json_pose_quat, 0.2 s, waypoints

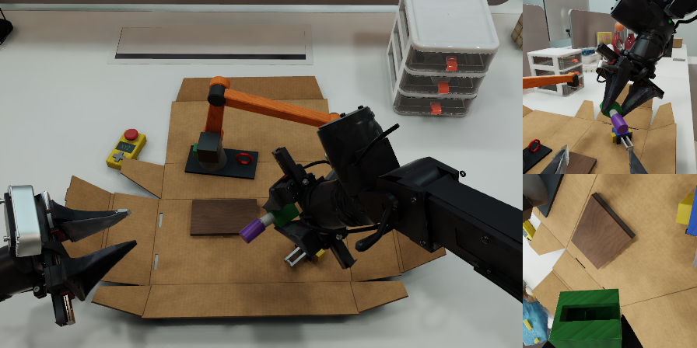R 360 -24 106, 29 59 -75, -60 -50 -63, 30. L 302 156 169, 36 -93 7, -93 -36 -2, 39. Camera 11 -7 698, 58 0 -82, 0 -100 0
{"right": {"position": [0.360, -0.024, 0.106], "rotation": [0.353, -0.866, 0.354, -0.024], "gripper": 0.030}, "left": {"position": [0.302, 0.156, 0.169], "rotation": [0.408, 0.560, -0.389, 0.608], "gripper": 0.039}}

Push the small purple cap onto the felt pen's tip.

{"right": {"position": [0.379, -0.033, 0.080], "rotation": [0.286, -0.784, 0.548, 0.052], "gripper": 0.014}, "left": {"rotation": [0.408, 0.561, -0.388, 0.607], "gripper": 0.040}}
